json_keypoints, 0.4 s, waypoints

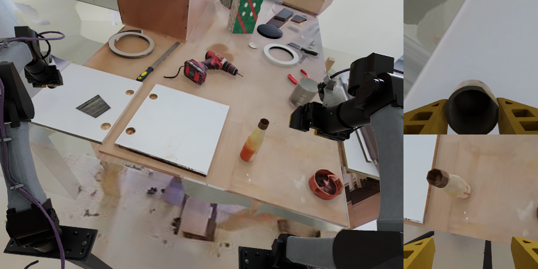R 280 -316 293, 45 13 -88, -3 -99 -16, 62. L 527 544 75, 40 18 -90, 41 -91 0, 36. Camera -119 -17 706, 62 -5 -78, 8 -99 13
{"right": {"points": [226.0, -331.4, 399.0, 281.5, -275.6, 299.5, 279.3, -356.8, 286.7]}, "left": {"points": [478.7, 523.1, 182.3, 538.4, 518.9, 74.6, 515.7, 569.9, 74.5]}}

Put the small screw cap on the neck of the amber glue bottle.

{"right": {"points": [234.9, -297.7, 383.7, 293.0, -221.6, 300.5, 286.3, -296.9, 267.7]}, "left": {"points": [439.1, 488.9, 218.7, 502.1, 478.2, 115.3, 487.2, 514.6, 110.0]}}
